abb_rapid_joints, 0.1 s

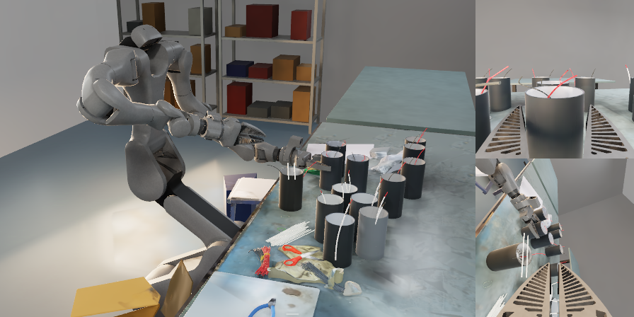R joints 10 -80 -140 -159 -12 -33 -14, 428 33 316, 65 70 -29, 41 1 91, 13. L joints 86 23 -4 -55 -27 -32 -27, 638 401 109, 99 -14 0, -14 -99 0, 117. Camera 952 -1670 884, -32 88 -34, 94 34 0
T_ROB_R: MoveAbsJ [9.8,-80.3,-140.1,-159.3,-11.6,-33.3,-14.3], vmax, fine, tool0;
T_ROB_R: g_MoveTo 13.4;
T_ROB_L: MoveAbsJ [86.0,22.5,-4.4,-54.8,-27.1,-32.3,-27.0], vmax, fine, tool0;
T_ROB_L: g_MoveTo 116.7;

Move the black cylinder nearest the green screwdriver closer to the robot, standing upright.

T_ROB_R: g_MoveTo 14.0;
T_ROB_L: g_MoveTo 104.3;
